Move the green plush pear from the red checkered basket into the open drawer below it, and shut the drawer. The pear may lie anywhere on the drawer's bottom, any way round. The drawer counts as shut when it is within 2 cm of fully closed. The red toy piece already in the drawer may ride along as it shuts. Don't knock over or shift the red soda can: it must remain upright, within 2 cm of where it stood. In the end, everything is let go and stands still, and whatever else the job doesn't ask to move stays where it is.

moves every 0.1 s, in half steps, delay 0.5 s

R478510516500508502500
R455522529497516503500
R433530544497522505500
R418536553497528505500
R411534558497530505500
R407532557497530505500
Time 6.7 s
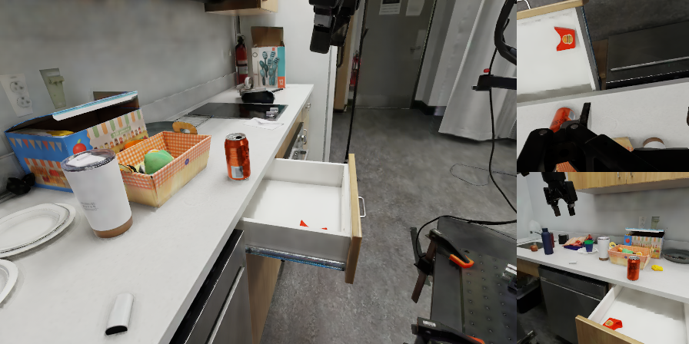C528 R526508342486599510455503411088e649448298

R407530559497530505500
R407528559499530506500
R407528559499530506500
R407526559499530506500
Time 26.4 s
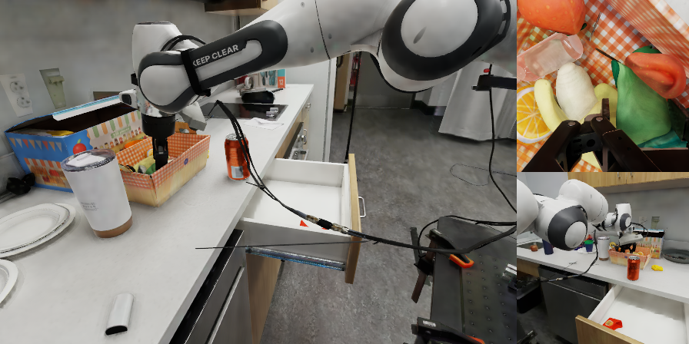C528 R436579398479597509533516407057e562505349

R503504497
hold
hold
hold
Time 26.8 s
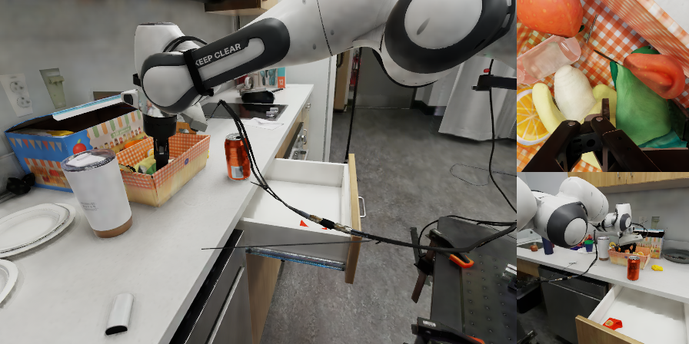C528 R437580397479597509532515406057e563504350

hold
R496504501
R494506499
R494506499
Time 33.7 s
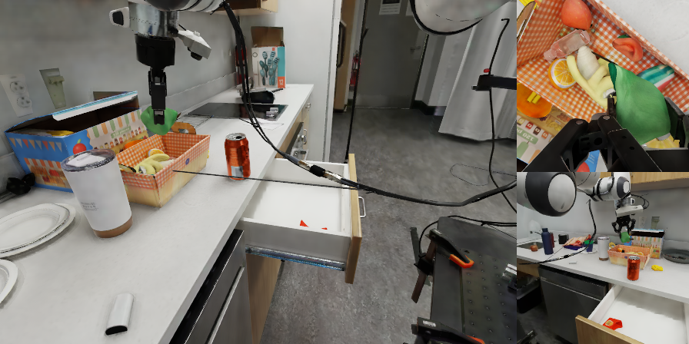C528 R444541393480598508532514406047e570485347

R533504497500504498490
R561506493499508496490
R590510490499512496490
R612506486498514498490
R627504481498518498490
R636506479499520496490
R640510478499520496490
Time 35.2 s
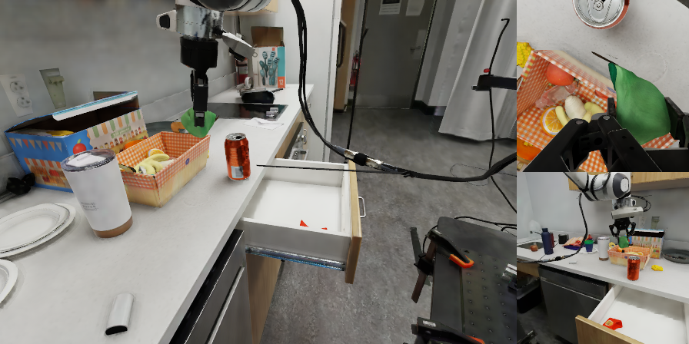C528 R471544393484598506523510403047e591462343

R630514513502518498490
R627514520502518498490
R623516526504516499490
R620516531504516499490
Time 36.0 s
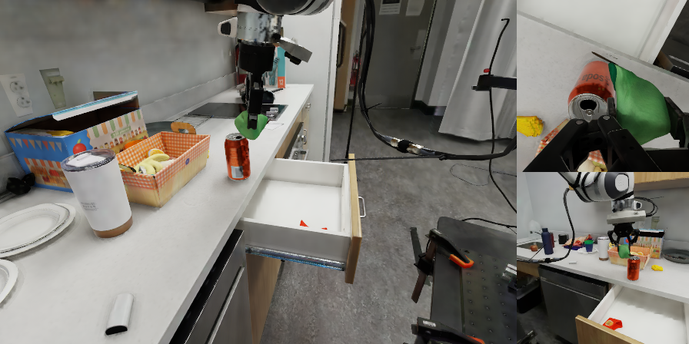C528 R499547397488599506509507401047e607452334

R599528543502516500490
R596538540502516500490
R592546539500516500490
R585556533500516500490
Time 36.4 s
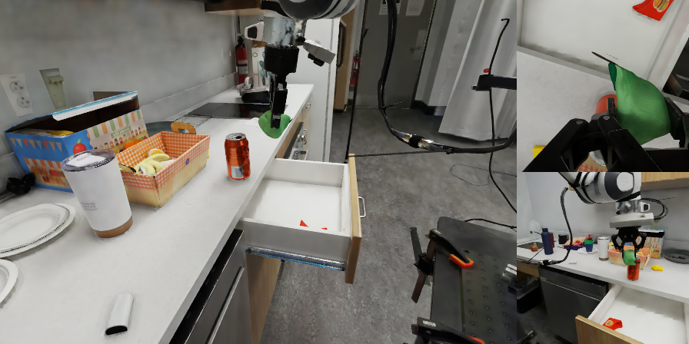C528 R515549405490599507501507400047e612449331

R579566530500516500490
R566578525500516500490
R557590521500516500490
R546598516500516500490
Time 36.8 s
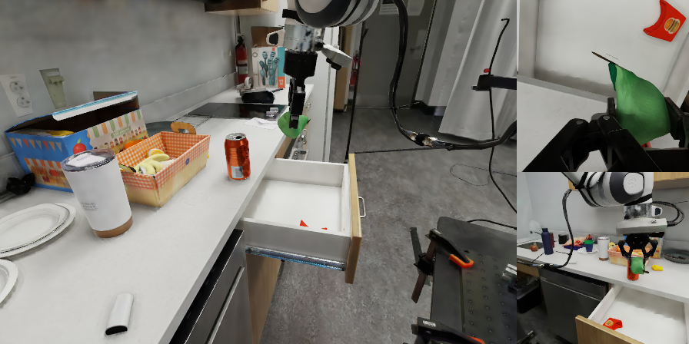C528 R526554413492599507494507400047e614449331

R538602513500518498490
R529604507500518498490
R524606503500518498490
R522606503500518498490
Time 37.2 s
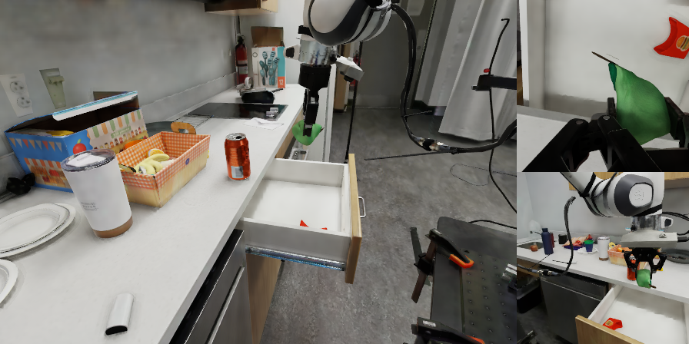C528 R535563418493600507487506401047e614450334

R520606502503518497490
R520604502503518497490
R518604500503518497490
R515604497502516498490
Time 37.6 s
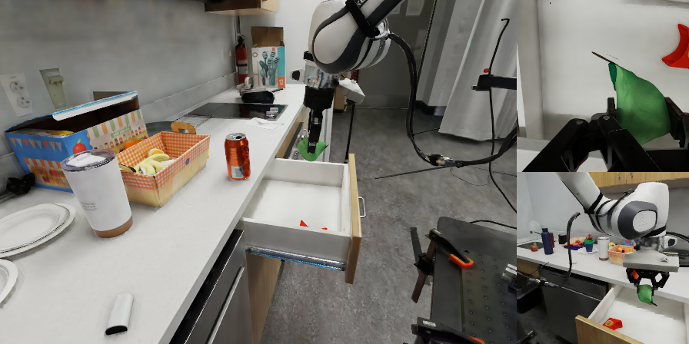C528 R538577420493600505482504402047e611453341

R513604497502514498490
R511574498502510498490
R511568498502508498490
R508558502504508499490
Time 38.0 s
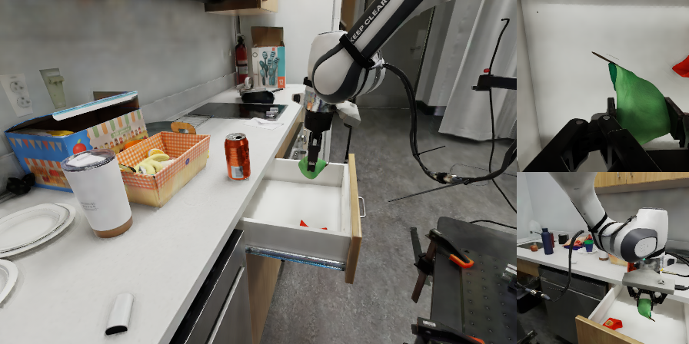C528 R540592421494600504475503403047e607457348

R508554502504506499490
R506542501504506499490
R504538501504506499490
R504532501504506499490
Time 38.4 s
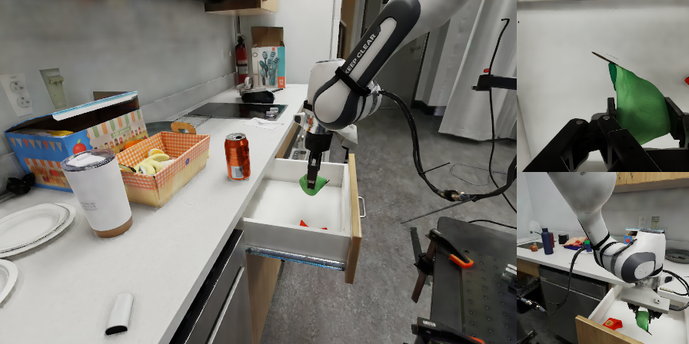C528 R541604420494600503472502404047e604462354

R504530501504506499490
R506528499504504499490
R506526499504504499490
R506524499504504499490
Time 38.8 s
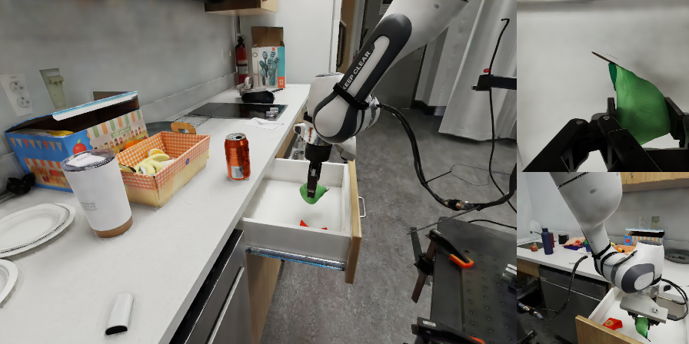C528 R541612420495600503471502404047e601466358

R506522499504506499490
R506522499504506499490
R506516499504504499490
R506510499504504499540
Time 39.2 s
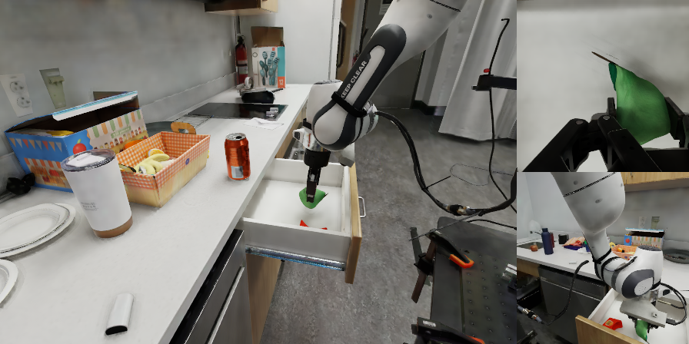C528 R541616420495600503471502404047e600469360

R506506499504504499540
R506502499504504499540
R507502497504506501533
R507502497504506501523
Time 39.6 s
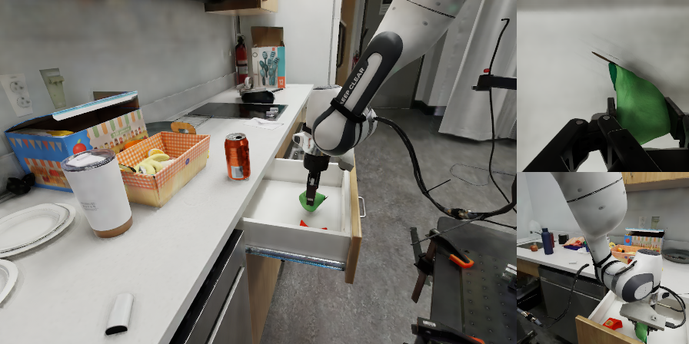C528 R541619420495600504471502404047e598470361

R507502495502504500513
R508502492
R508500492
R505498495
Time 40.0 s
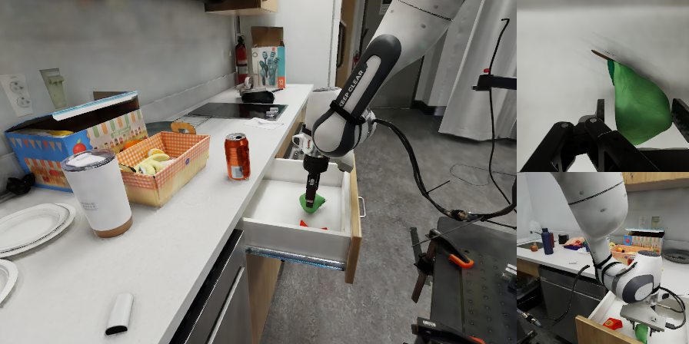C528 R541620421495600504471503404075e598471362

R505496497
R502494498
R502494500
R502494500
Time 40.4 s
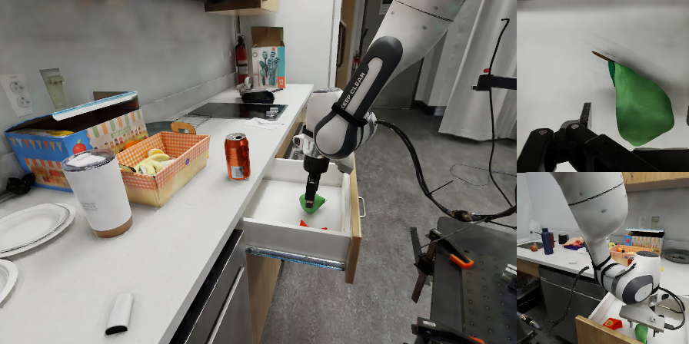C528 R541620421495600505470503405088e598471362

R502494500
R502494500
R502496498
R502498498
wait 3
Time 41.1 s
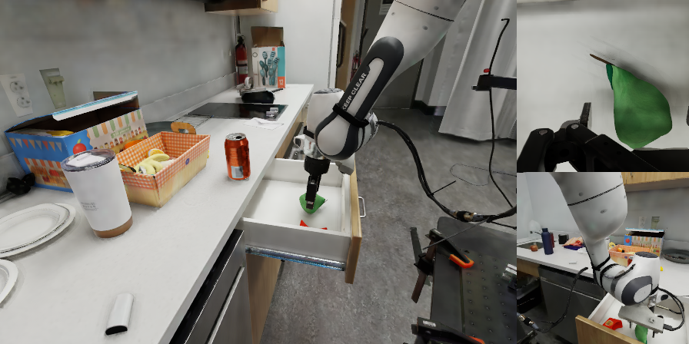C528 R541620421495600505469504405088e598471362

hold
R498462498
R498426498502500500500
R500392498504500501500
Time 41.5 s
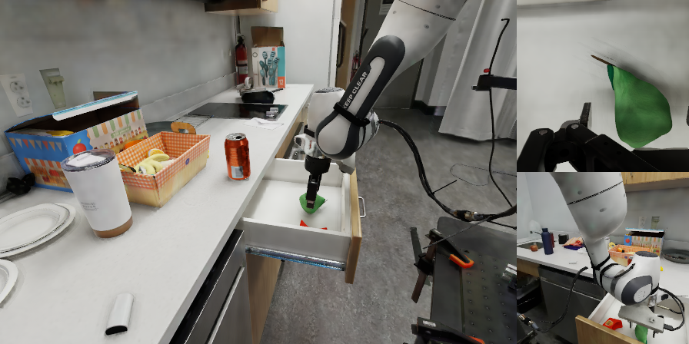C528 R542620421495600505469504405088e599470361

R506370493
R526362483502500502500
R545362475502500502500
R567392466502500502460
R581420461502498502460
R588452454502498502460
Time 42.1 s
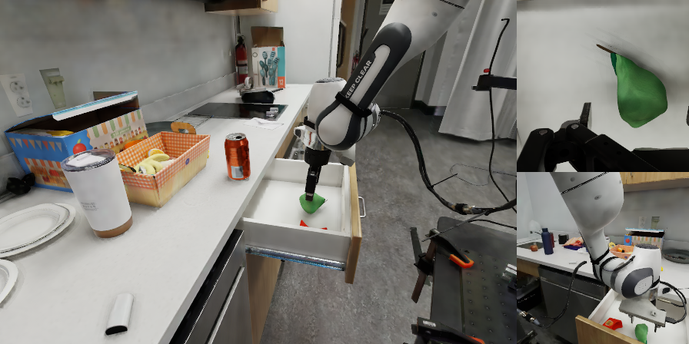C528 R541611422494600508469505405088e602466358

R591474453500498502460
R588486456501498504460
R584490462503498505460
R584492464505498505466
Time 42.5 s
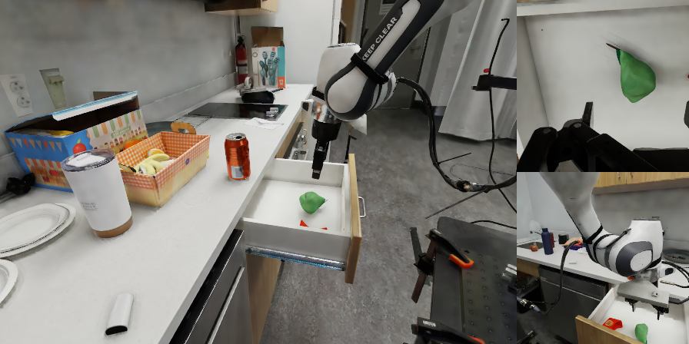C528 R547591421493599511468509406074e611455345

R583492467505498505476
R585492470507498506487
R584492472507498506500
R582504473507498504500
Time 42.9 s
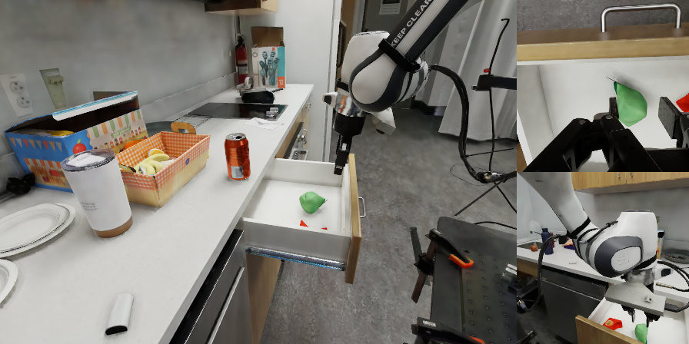C528 R560589415494599511468509406039e616450337

R579514475507498504500
R564538480507498504500
R550556487509498504500
R528574496507498506500
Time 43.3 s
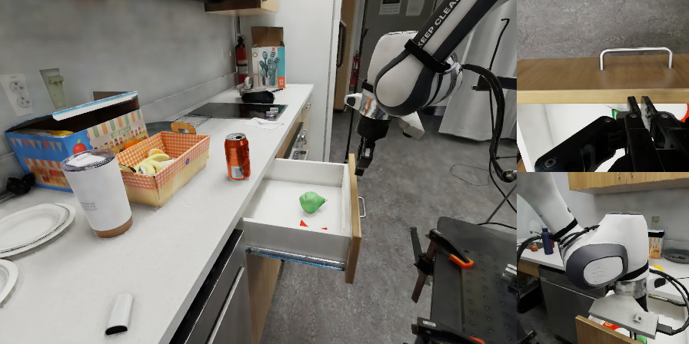C528 R575589409493599513468510406009e621447329

R513588505505498503500
R501598513505498503500
R494606519
R486610517
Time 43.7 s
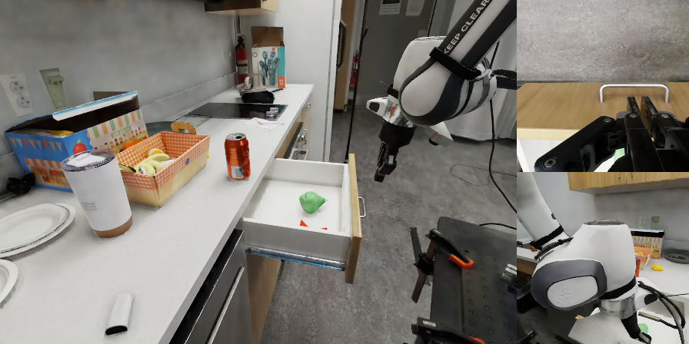C528 R586593405493598516468513406010e623447327

R481610520503502503500
R475588527
R472570533
R467546536
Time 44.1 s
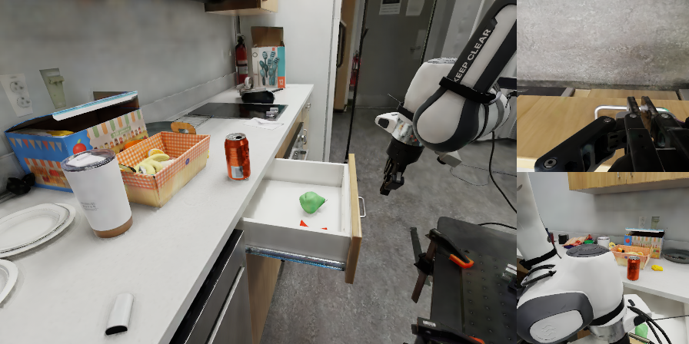C528 R588604403491598519469515406010e620450337

R463528539
R461516538502502502500
R461512536
R460512534502502502500
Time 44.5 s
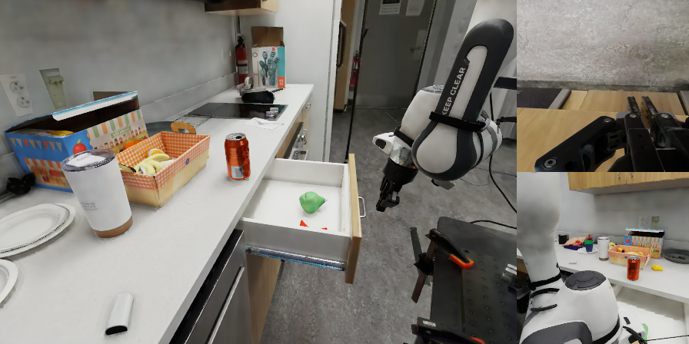C528 R586616402490598519469515406010e613456349

R457514529502502502500
R442512532503504505500
R422512538505502505500
R402510544508502508500
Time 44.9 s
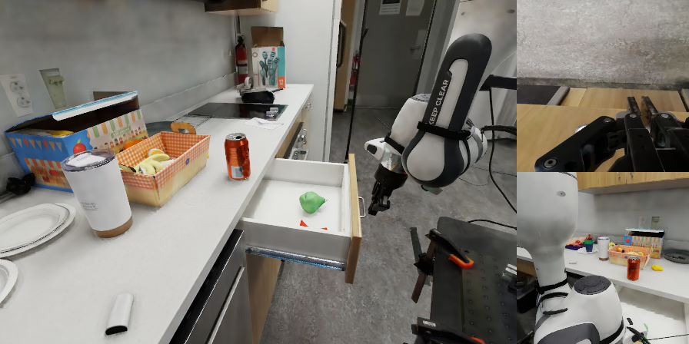C528 R582618404489597520470515406010e610459353

R387510546510502510500
R380510549510504512500
R378510550510504512500
R380510551511504515500
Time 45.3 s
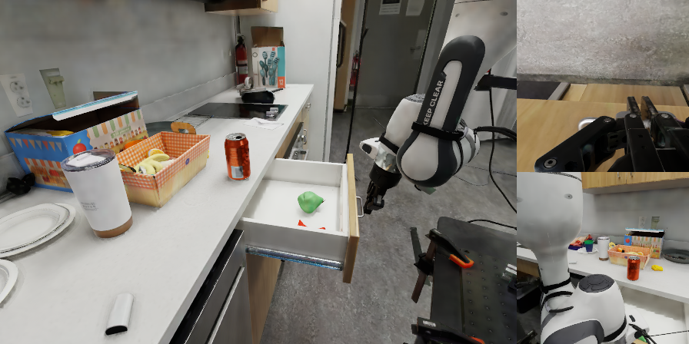C528 R578619406488597520470515406010e608460354

R382510551511502515500
R382510549511502515500
R384510550509504514500
R382510549509504514500
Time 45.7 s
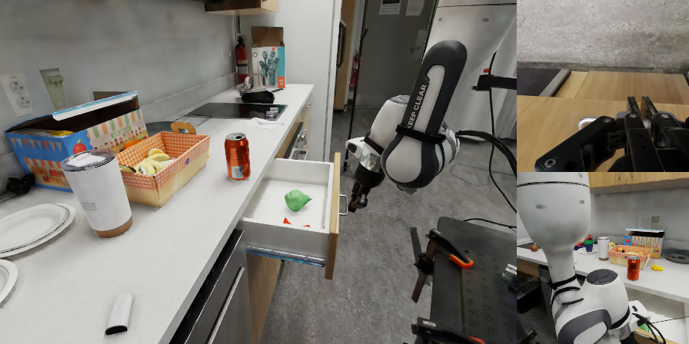C528 R566619409484596522470517406010e603463355

R382510551509504514500
R380508551511502515500
R380508551511502515500
R380508551511504515500
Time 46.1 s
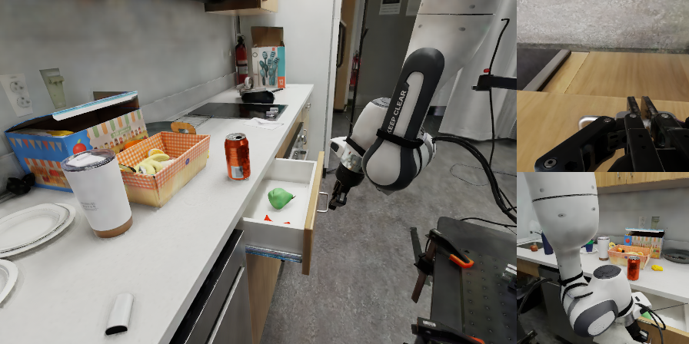C528 R552619413479594525469518407010e598466356

R380508551511504515500
R406508544510504512500
R410508543510502512500
R419508541508504512500
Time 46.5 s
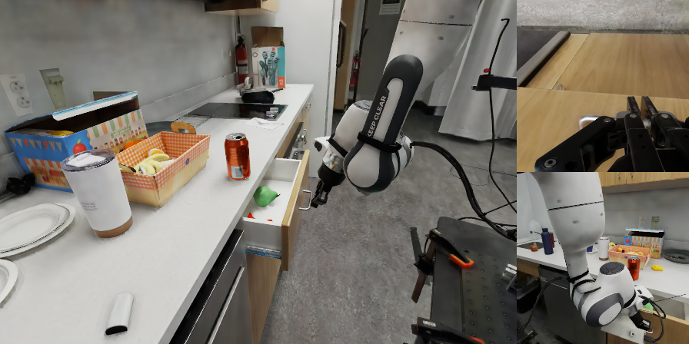C528 R539619417474593528469519407010e593470357

R424510538506504512500
R439510533506504510500
R442508530506504508500
R446508529506504508500
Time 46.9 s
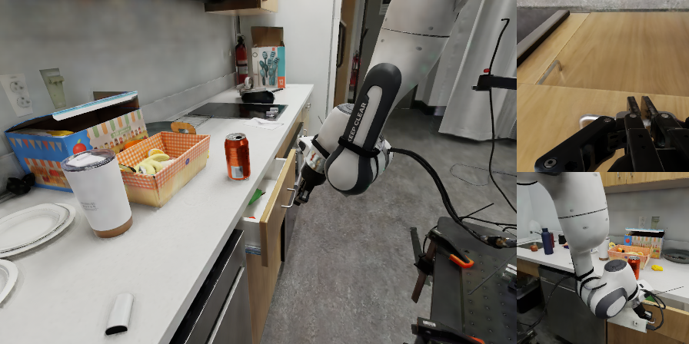C528 R527619420470590530468520407010e588474358

R449508525505504507500
R451508526505504507500
R453508526505504507500
R454508524505504507500
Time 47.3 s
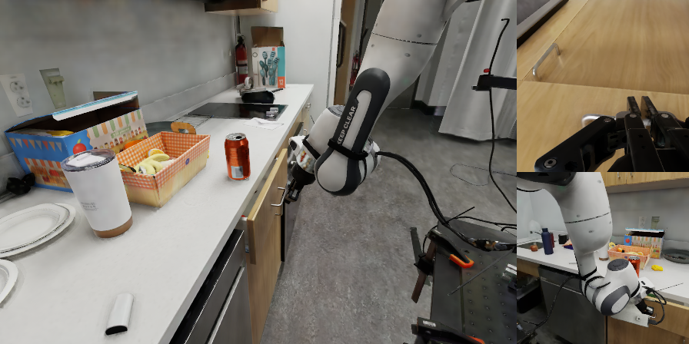C528 R521619423467589531467521408010e586477359

R454508524505502507500
R456508523505502507500
R460508522505502505500
R467508519505504505500
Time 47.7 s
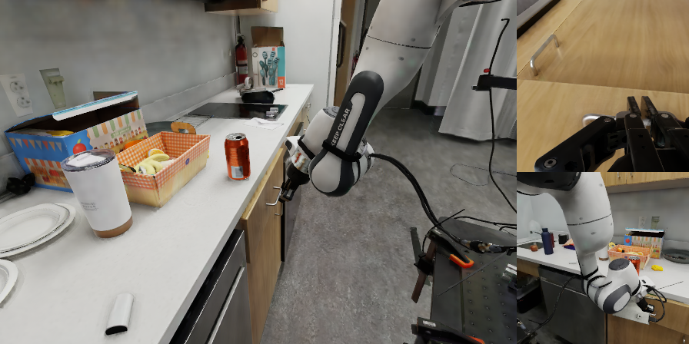C528 R517619424466588532467521408010e585478359

R471508518503504505500
R476508517503504505500
R476508517503504503500
R476508517503504503500
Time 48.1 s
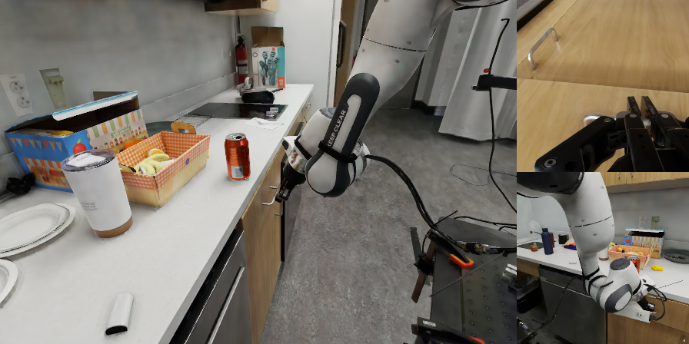C528 R514619425465588532467521408010e584479359

R478506516
R483504513
R490502508
R499500506
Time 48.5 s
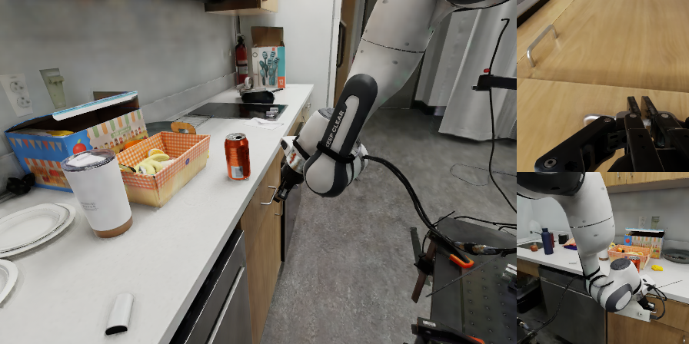C528 R514619425465588533466521408010e583480359

hold
R502496500
R522476495
R541458489
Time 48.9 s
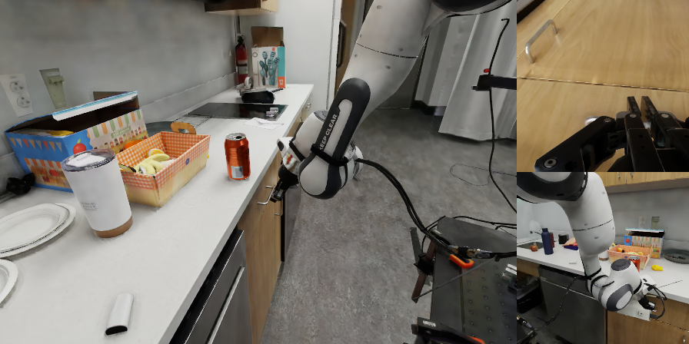C528 R511620427464587534465521409010e582482359

R564436481502500498540
R582416473501500496540
R601402461501498494540
R616396450500498492540
R599424451498496491540
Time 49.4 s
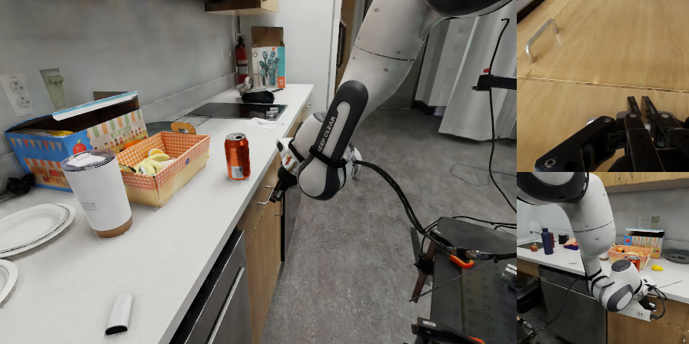C528 R511620427464586535464522409010e582481359

R578454452496494491540
R557482457494494492536
R545500465494492490527
R538506469494494492517
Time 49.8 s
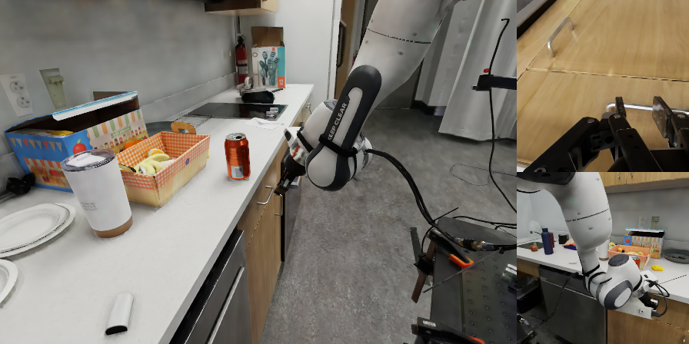C528 R518608428463585539462524411042e586474356

R533506473494494492508
R528504478495494493500
R520498484497496495500
R510496490
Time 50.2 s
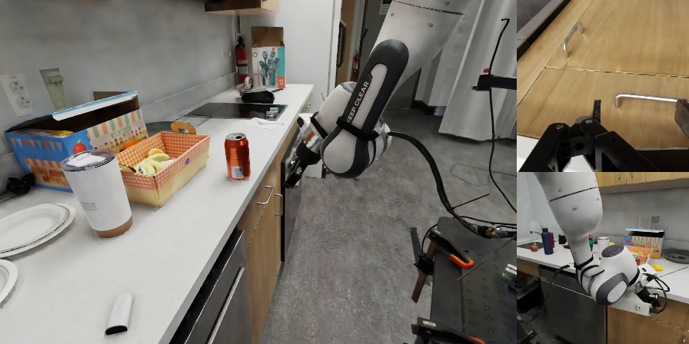C528 R524602426464584539461525411080e592467352

R501496496
hold
R497502503
R497504503
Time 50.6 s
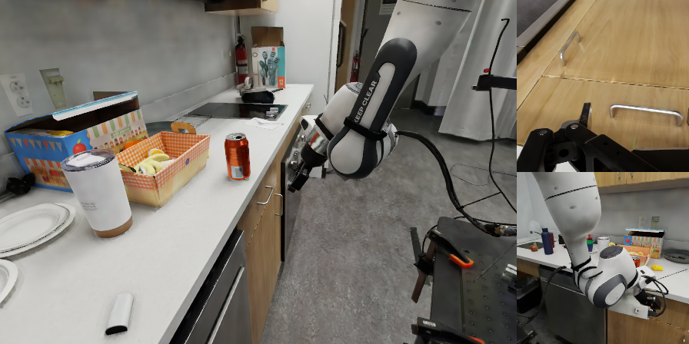C528 R528603423465586537464524410088e594466351

R497504503
R497504503
R497504503
R497504503
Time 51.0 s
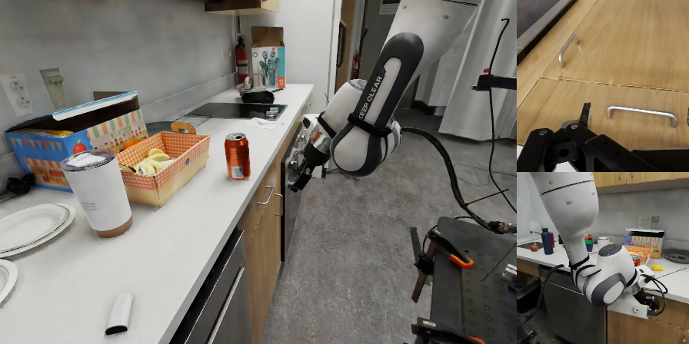C528 R528602422465587536465524409088e595464351

R497504503
R497504503
R497504503
R497504503
R497504503
R497502505
R497500505
R497500503
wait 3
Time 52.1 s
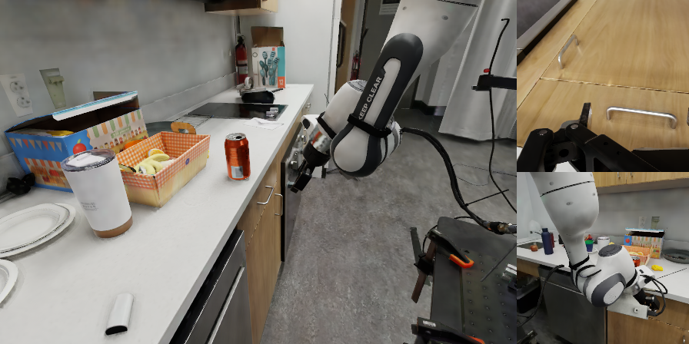C528 R528602422466587536465524409088e595465351

hold
hold
hold
hold
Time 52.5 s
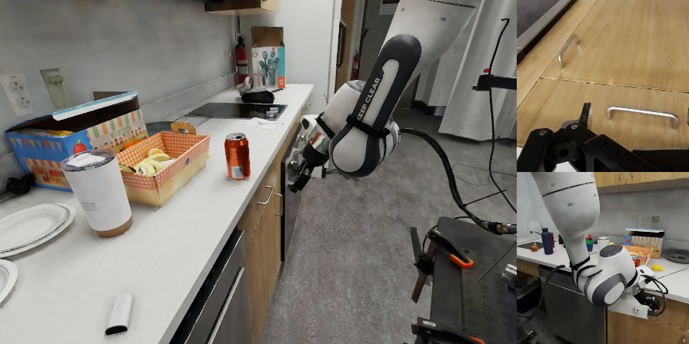C528 R528603422466587536465524409088e594465351

hold
hold
hold
hold
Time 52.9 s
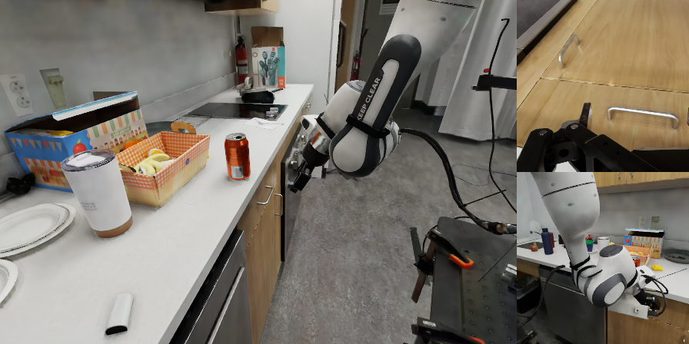C528 R528603422466587536465524409088e594465351

hold
hold
hold
hold
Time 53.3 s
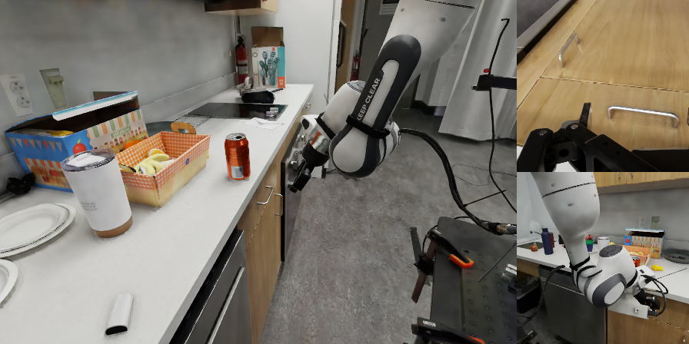C528 R528603422465586537465524409088e594465351

done
